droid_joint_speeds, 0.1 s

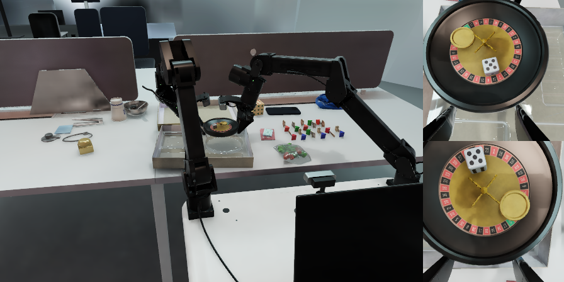R joints 50 140 139 -73 -6 -33, 331 120 79, 4 27 -96, 99 -13 0, 62. L joints 10 115 88 -76 40 114, 347 254 75, -9 -67 -74, -99 12 2, 61. Camera -619 366 559, 87 -13 -48, -15 -99 0

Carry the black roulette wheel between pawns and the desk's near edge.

[0.01, -0.04, -0.11, 0.10, 0.02, 0.01, 0.32, 0.00, -0.02, -0.04, 0.04, -0.01, 0.00, 0.32]
